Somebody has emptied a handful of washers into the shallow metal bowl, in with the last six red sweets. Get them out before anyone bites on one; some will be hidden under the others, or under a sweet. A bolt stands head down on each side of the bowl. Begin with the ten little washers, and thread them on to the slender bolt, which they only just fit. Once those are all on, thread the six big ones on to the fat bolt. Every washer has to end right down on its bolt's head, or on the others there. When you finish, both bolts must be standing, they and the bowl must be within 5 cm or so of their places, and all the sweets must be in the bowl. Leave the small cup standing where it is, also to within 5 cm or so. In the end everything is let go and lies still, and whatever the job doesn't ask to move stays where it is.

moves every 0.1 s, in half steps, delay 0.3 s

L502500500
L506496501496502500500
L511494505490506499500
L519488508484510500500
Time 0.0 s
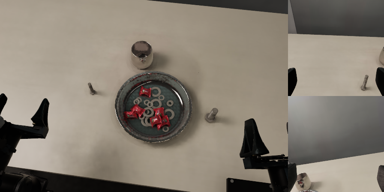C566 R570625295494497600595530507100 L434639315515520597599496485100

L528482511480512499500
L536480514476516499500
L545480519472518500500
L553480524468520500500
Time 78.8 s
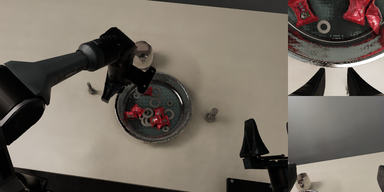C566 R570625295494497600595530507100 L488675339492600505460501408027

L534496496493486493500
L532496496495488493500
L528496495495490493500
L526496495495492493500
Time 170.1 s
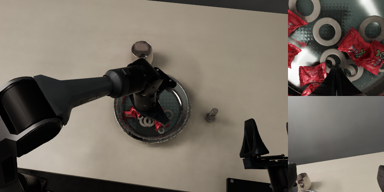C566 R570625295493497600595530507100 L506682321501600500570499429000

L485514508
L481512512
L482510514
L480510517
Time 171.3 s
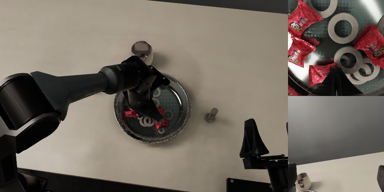C566 R570625295493497600595530507100 L502684324500600499570499429000

L484504514
L489502509
L493500507
L495502505
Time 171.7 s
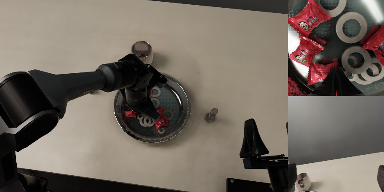C566 R570625295493497600595530507100 L500684325500600499570499429000

L495502505
L495502505
L495500505
L496500502
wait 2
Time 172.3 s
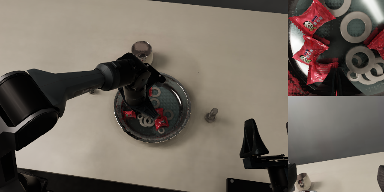C566 R570625295493497600595530507100 L499684326500600499570499429000

hold
L504480498502502500500
L505458495
L509448495500508500500
L514446496498512500500
L518462496494524499500
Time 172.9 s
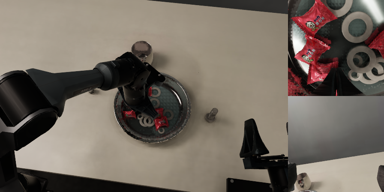C566 R570625295493497600595530507100 L499683327500600499570499428000

L519476494490534497500
L521488493488538498540
L523496491485540496540
L521504491485538496534
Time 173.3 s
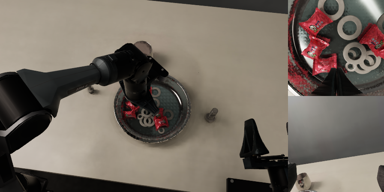C566 R570625295493497600595530507100 L500676327501600499564498423000

L519506492485538496514
L513506494488526498500
L515504494488526498500
L515504494487530496500
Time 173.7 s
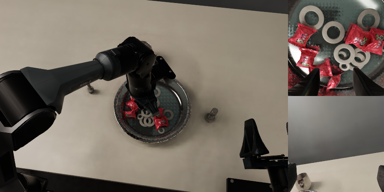C566 R570625295493497600595530507100 L504674326503600493545492411042

L513504492490522497500
L509506493492514499500
L505506493494504501500
L503506494494500501500
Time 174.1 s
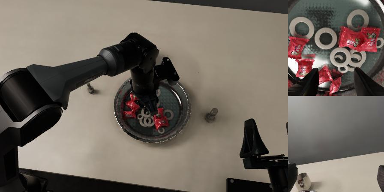C566 R570625295493497600595530507100 L506674326504599488530488405044

L503506494
L503506494
L501506494
L501502496
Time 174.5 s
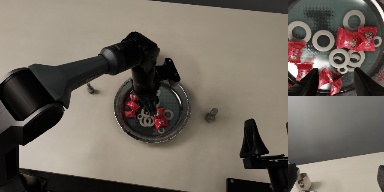C566 R570625295493497600595530507100 L507674326505599487526486404044

L500502498
L500500500
hold
L500510498
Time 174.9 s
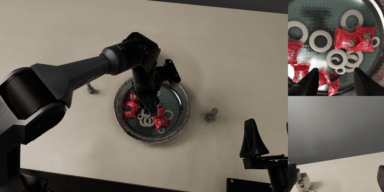C566 R570625295493497600595530507100 L507675326504599485527484405044

L502520498
L501528496
L501534494
L501534494
L501534494
L503534494
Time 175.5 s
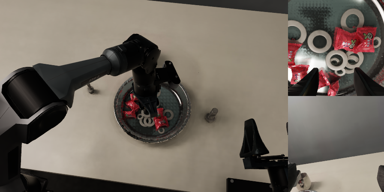C566 R570625295493497600595530507100 L507677325504599484527484405044

L503534494
L503530494
L503524494
L503518494
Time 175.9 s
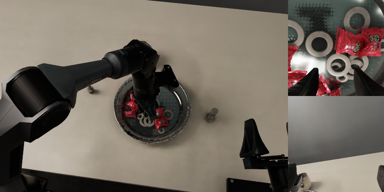C566 R570625295493497600595530507100 L506682325504599484528484405044

L503516494
L503512494
L503512494
L503510494
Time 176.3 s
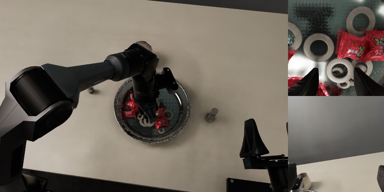C566 R570625295493497600595530507100 L507685325504599484528484405044

L503508494
L503506494
L501506494
L501506494500502500485
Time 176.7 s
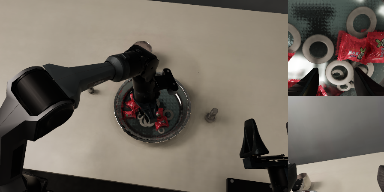C566 R570625295493497600595530507100 L507686325504599484528484405044

L501506494500502500485
L501504494500502502492
L500504496500500502495
L498504496498500502495
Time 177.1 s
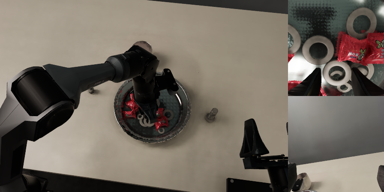C566 R570625295493497600595530507100 L507686325505599485527484405036

L496504499498500502495
L496504499500500502505
L496504500
L496496499
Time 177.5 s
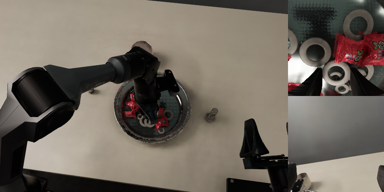C566 R570625295493497600595530507100 L508686324505599485527484405035

L496488499
L496470499
L496450500
L496452500
L501458508
L506466513505500495500
L508470515505500495500
L508470515505500495500
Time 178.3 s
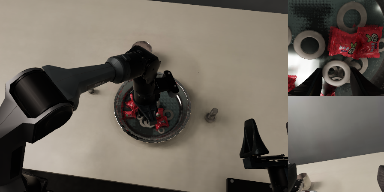C566 R570625295493497600595530507100 L506684322502598483527483405035

L508470515505500495500
L503476512503500496500
L501486508
L499494504
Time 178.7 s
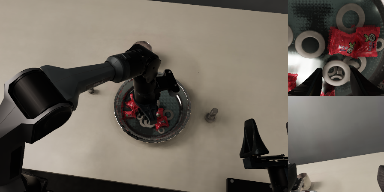C566 R570625295493497600595530507100 L507682323503599483526483405035

hold
hold
hold
L511482509504494501500
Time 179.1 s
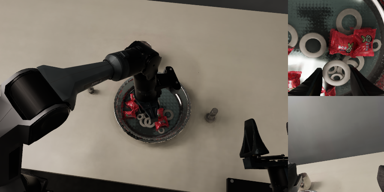C566 R570625295493497600595530507100 L507680323504599484526484405035

L522462515506490501500
L544466529512478502500
L559482537519470504500
L567504538521466505500
L563522532519468506500
L545524523513474504500
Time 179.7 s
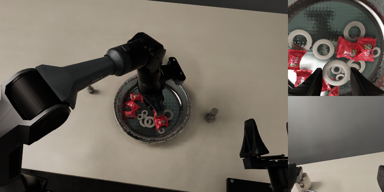C566 R570625295493497600595530507100 L512674328506599490533489406035

L526536511505486505500
L515542504499494506500
L508548501497498508500
L506538497497500506500
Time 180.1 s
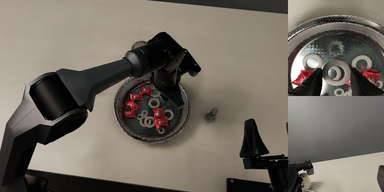C566 R570625295493497600595530507100 L521674334505600502548499412035

L503532496
L503530494
L505530493
L503534494
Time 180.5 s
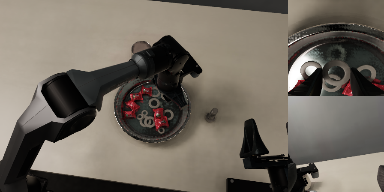C566 R570625295493497600595530507100 L522679335502600501550500413035

L503538494499500504500
L503540494
L503534494
L503524496
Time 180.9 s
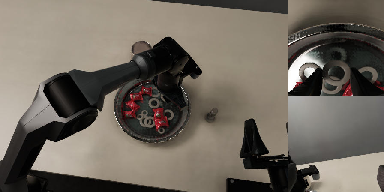C566 R570625295493497600595530507100 L522681335502600501550500413035

L503520496
L503518496
L503518496
L503518496
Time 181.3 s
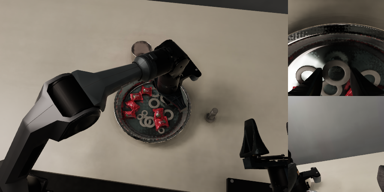C566 R570625295493497600595530507100 L522683335501600500550500413035

L503516494
L500512496
L500506498
hold
hold
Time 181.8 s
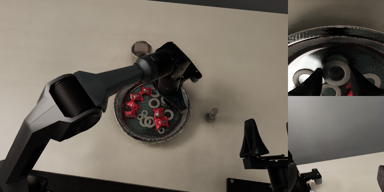C566 R570625295493497600595530507100 L522685334500600500550500413035

hold
hold
L500498500500500500514
L500498500500500500507
hold
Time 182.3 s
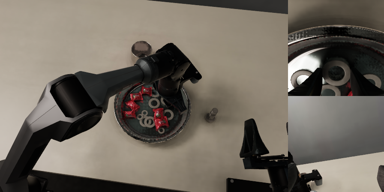C566 R570625295493497600595530507100 L522685334500600500550500413035

hold
hold
hold
hold
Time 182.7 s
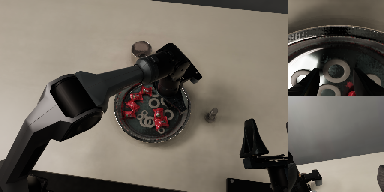C566 R570625295493497600595530507100 L522685334500600500550500413042

L500472500502500498500
L498446498503500496500
L491436495503492494500
L483434490503484494500
L474456485498472498500
L467478482494464503500
L466490482495458505500
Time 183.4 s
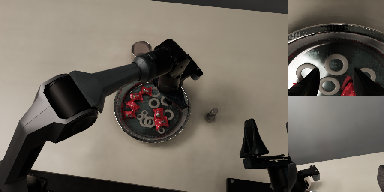C566 R570625295493497600595530507100 L522679334503600502551500414042

L465494480495456505500
L466494482496456502500
L466492484498456500500
L468492484500456498500
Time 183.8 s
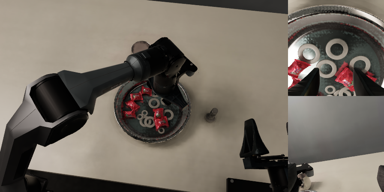C566 R570625295493497600595530507100 L518676331501600500569500427042

L470492488501454496500
L473494491501458496500
L477494493502462498500
L479494497502468498500
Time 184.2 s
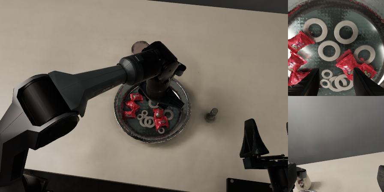C566 R570625295493497600595530507100 L513676327499600499582500443042

L486492500502478498500
L486492500501482496484
L486494500501480496484
L484494498502476498491
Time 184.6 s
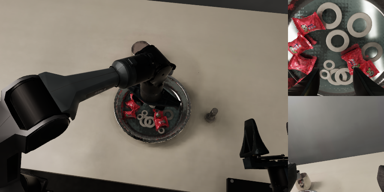C566 R570625295493497600595530507100 L509676325498600499592501460042

L484494498502476498500
L488494500502484498500
L492494503502492498500
L497494504
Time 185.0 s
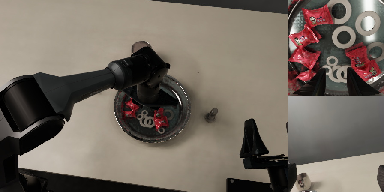C566 R570625295493497600595530507100 L507676324499600499595501470026

L497494504
L497492504
L497494504
L499494504
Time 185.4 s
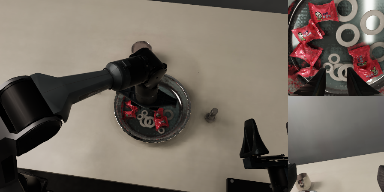C566 R570625295493497600595530507100 L506676324499600499597501474026

L499496504
L500498502
hold
hold
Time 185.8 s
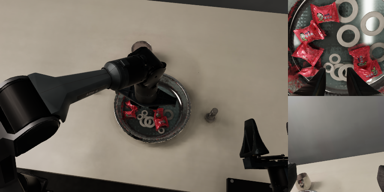C566 R570625295493497600595530507100 L506675324500600500597500475026

hold
L500510502
L498520502
L499530504
L496536502
L496542500
L496546500
L498546498
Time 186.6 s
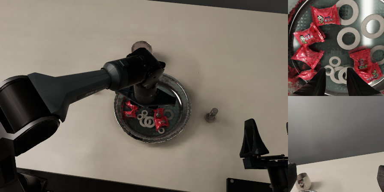C566 R570625295493497600595530507100 L506677325501600501597499476026

L498546498
L498538498
L498532498
L498526496
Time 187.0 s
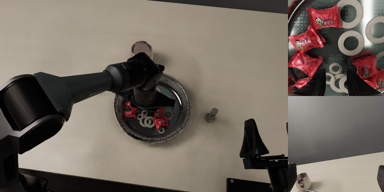C566 R570625295493497600595530507100 L506682325501600501597499476026

L498524496
L496522497
L496522497
L496518497
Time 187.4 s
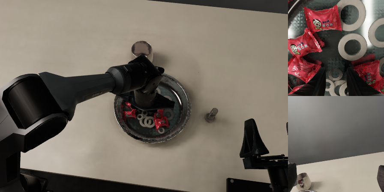C566 R570625295493497600595530507100 L506684326501600501597499476026

L496518497
L498516496
L498516496
L496514497
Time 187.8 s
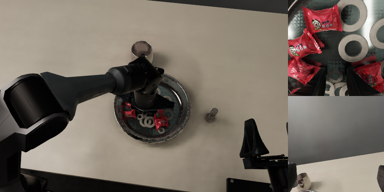C566 R570625295493497600595530507100 L506685326501600501597499476026

L498512496
L500506498
L500504498498498500495
L500504498498498500495
L498504498
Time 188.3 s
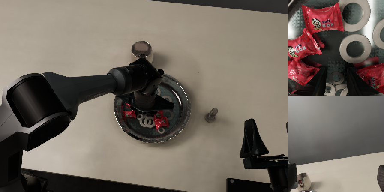C566 R570625295493497600595530507100 L505687325500600500597500476026

L498504498
L500504498
L500504498
L500504498500500500491
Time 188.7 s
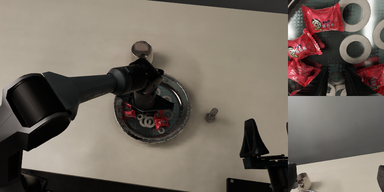C566 R570625295493497600595530507100 L505687325500600500597500476021

L500504498500500500491
L500504498500500500494
L500504498500500500495
L500504498500500500495
L500504498500500500505
hold
L500496498
L500488498
L500470498
L498452498
L500452498
L504456501
L507464505
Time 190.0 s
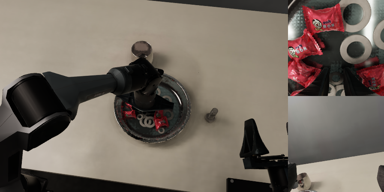C566 R570625295493497600595530507100 L505687325499600499597501476018

L509468505
L507468505
L507468505
L506474503
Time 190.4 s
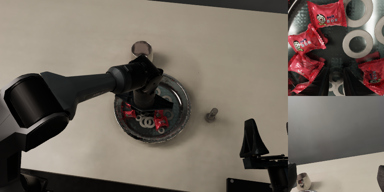C566 R570625295493497600595530507100 L504685325498600499597501476018

L504484503
L502494502
hold
hold
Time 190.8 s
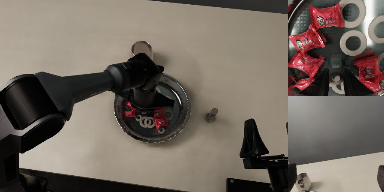C566 R570625295493497600595530507100 L505681325500600500597500476018

hold
L500488500500516502500
L498476500502532504500
L496466500505544505500
L492464501505548505500
L484466504505550507500
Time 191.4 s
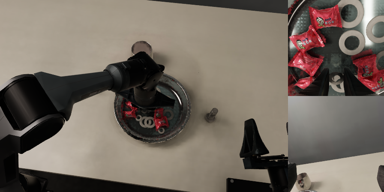C566 R570625295493497600595530507100 L505680325500600500596500473018

L483470506503550508500
L477474509503550510500
L471480510503550510500
L467486512503550510500
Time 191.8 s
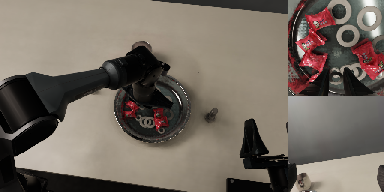C566 R570625295493497600595530507100 L504674326498600502587502451018

L462490515503550508500
L457496513501548510500
L455500512501548512500
L457500511501548512500
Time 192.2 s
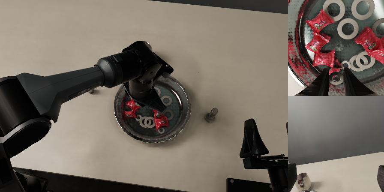C566 R570625295493497600595530507100 L501670327496600504570506429018

L457500511501550512500
L457500511500550512500
L457500513499550510500
L459500513499548510500
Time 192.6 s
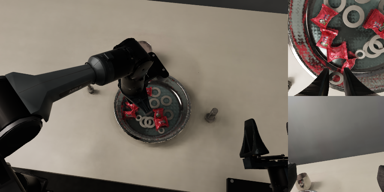C566 R570625295493497600595530507100 L495669329493600506546509411018

L457500513500548512500
L459500513500548512500
L459500513500550512500
L459500513500550512500
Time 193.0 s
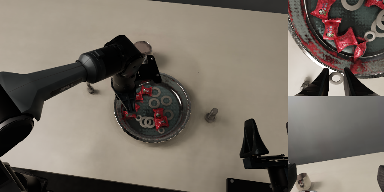C566 R570625295493497600595530507100 L490668330490599508523510403018

L459500513498550512500
L459500511498548512500
L459500511498548512500
L459500513498548512500
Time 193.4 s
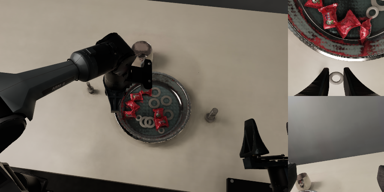C566 R570625295493497600595530507100 L484667332487599510497510401018

L459500513498548514500
L459500513496548515500
L459502513496548515500
L459502513496548515500
